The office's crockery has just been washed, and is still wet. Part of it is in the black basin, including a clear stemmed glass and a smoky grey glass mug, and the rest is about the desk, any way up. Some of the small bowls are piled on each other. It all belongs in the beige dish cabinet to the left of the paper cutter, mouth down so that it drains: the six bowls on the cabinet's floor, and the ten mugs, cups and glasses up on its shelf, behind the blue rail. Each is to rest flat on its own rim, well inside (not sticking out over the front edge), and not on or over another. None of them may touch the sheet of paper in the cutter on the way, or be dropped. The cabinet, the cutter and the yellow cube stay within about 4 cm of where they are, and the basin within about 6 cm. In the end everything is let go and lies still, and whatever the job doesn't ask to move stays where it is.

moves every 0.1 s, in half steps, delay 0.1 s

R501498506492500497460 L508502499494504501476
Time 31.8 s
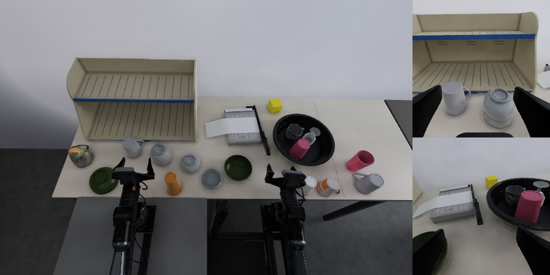C559 R586712343503534594599509494100 L432701347497518598600507502100

R504496511486500492460 L517504497492510501476
R506492522477498488460 L524506495489514502487
R511480533473496483460 L528504493487516500500
R515478543470494480473 L526504492486516502500
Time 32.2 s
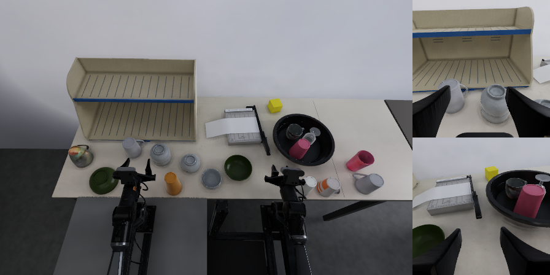C559 R586714344503545589600505494045 L434702346501523597600508497077

R519480551465494479490 L527506490484518501500
R525486561464492478500 L530506490483520503500
R528490566462488477500 L532508487482520501500
R532496571459486477500 L532508484482522501500
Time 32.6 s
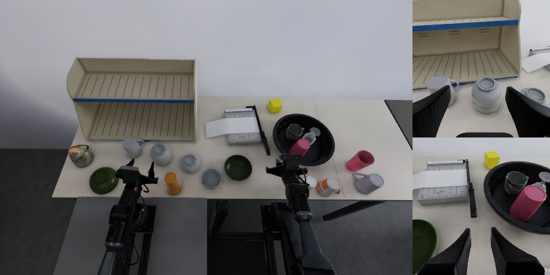C559 R589713352505563578600494498027 L439704344511531595599509486077

R531500573459484482500 L533508482480522500500
R535504573459482485500 L533508482479522502500
R540506574459480485500 L531508481479522502500
R540510574461478486500 L533508479480522503500
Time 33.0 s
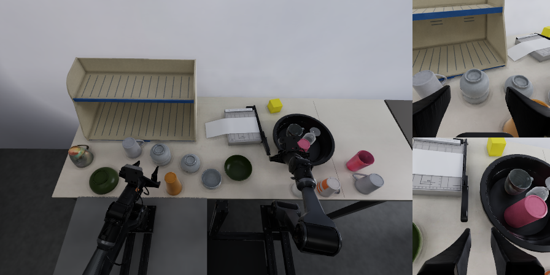C559 R594713363506579561598485509027 L444706341522541589596508472077

R541512573462478487500 L531508478480522503500
R545516570464478488500 L529508477480522503500
R548516570466476489500 L532508477479522502500
R550516567467474491500 L531508475479522502500
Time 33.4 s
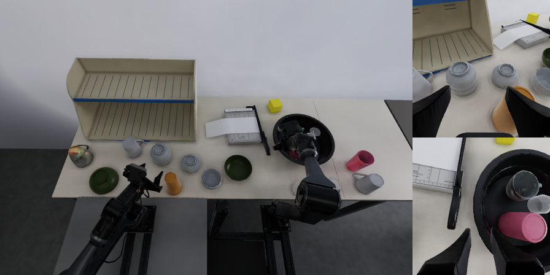C559 R600716375504590543596484524027 L450708337532551580591506459077

R550514567467474491500 L528508476479520505500
R551514565469474492500 L529510474481522506500
R551514565469474492500 L529510474481522506500
R537510540479480495500 L521506481486514502500
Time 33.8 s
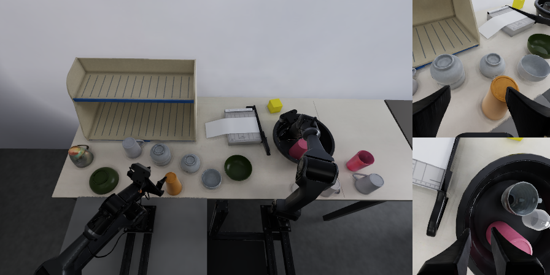C559 R607719387502596528591487540027 L454710333540560569585504447077

R534510535482482494500 L519506481486512502500
R533510532482482494500 L517504483488512503500
R535510536482482494500 L520506483488512503500
R528508523488488496500 L514502488490508500500
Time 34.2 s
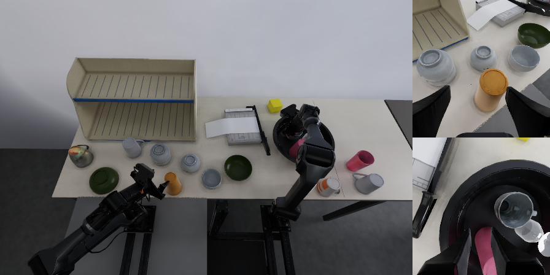C559 R611721394501598518586490550027 L457711330544565562580502440077

R524508518490490497500 L513502490492508501500
R523506517491490496500 L512502487492508501500
R524506518491490496500 L511502488492506501500
R522504514491492496500 L509500492494504501500
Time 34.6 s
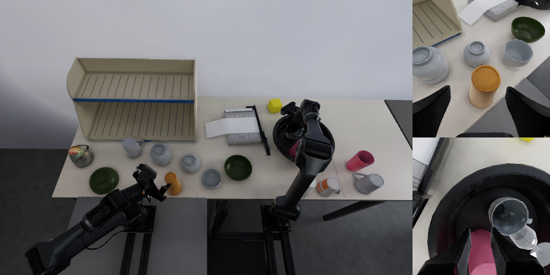C559 R614723398501599513583492555027 L459712328546569556577500437077

R522504511491492496500 L508500493494504501500
R522504511492494497500 L510500493494506501500
R520504510492494497500 L512500491494506501500
R520502510492494497500 L510500490494506501500
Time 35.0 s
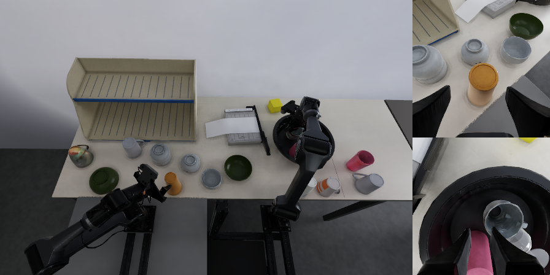C559 R616724401502599510581493559027 L460713327546570554576501435077

R516500505494494498500 L508498493
R513500500497496498500 L505496496
R511498498 L505496496
R511498498 L504496498
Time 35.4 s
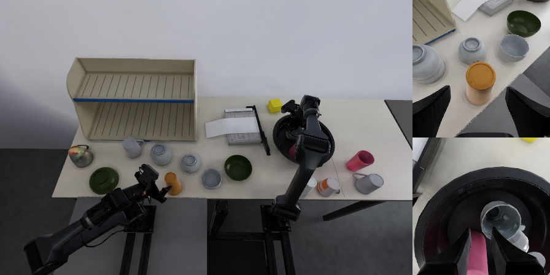C559 R617724402502600508579494561027 L460713327547571553574500433077

R510498497 L504498498
R510498497
R508498499
R506498499
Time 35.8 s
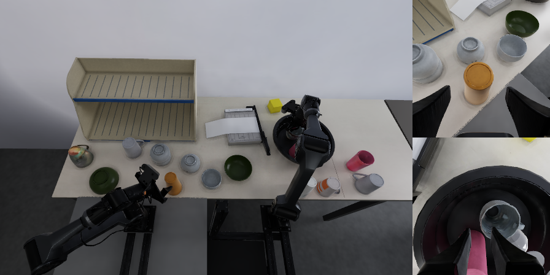C559 R617724402502600508579494561027 L461713326547571551574499433077

hold
hold
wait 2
R503518500496500502500 L506514512502498501500
R506536499493500502500 L513528522
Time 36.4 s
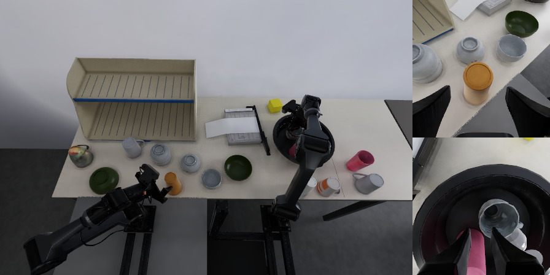C559 R618724402502600507579494561027 L461713326547572551574499433077

R506550499490500503500 L519538529503496500500
R506556499490500503500 L522544531506496499500
R503552500492500501500 L521542528
R503546500494500501500 L521538523
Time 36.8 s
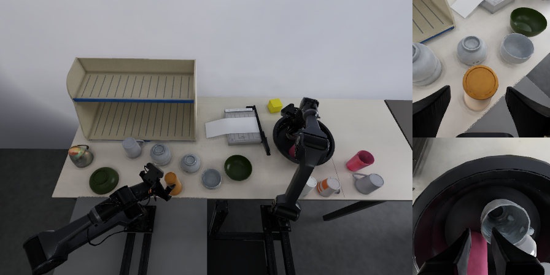C559 R619732401500600501579499561027 L464719330545572553576500435077

R503538502 L517532517
R502536504500502500500 L514528515
R500530503 L510524510
R500526500 L508520509
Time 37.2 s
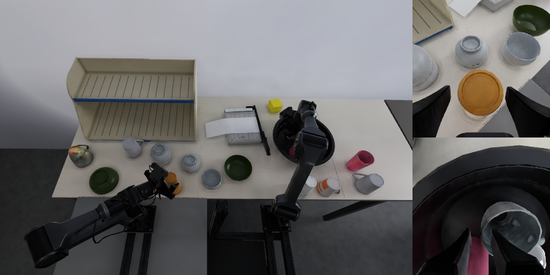C559 R619737401500600498579501561027 L466723333545571553576501435077

R500516500 L504514505
R499510502 L502508501
R499506502 L498506499
R499506502 L498506499
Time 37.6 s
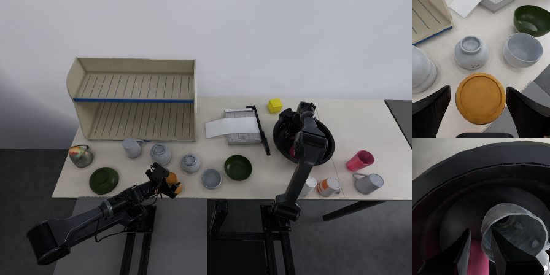C559 R619740401500600498579501561027 L467725334546571554576501435077

R499506502500500500473 L497508498498500499460
R499506502500500500473 L498508496498502499460
R500504500500500500487 L500506497498502499460
R495508494 L500504497497500500460
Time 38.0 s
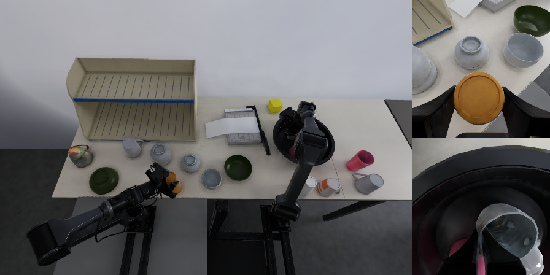C559 R620739402502600500579498562004 L467725334546570554576501435058

R492510494 L497504498497500500460
R492512491 L497504498497498500460
R492512491 L497504498
R492512491 L497504498
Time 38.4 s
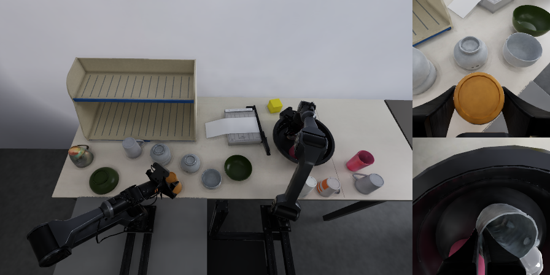C559 R620739402502600500579498562004 L468725334546570554575501434058

R492512491 L496504499
R493512492 L497504500
R494490495498502503497 L500486500500498500490
R495470496500502503497 L502466501
R495448496504500501497 L500444500
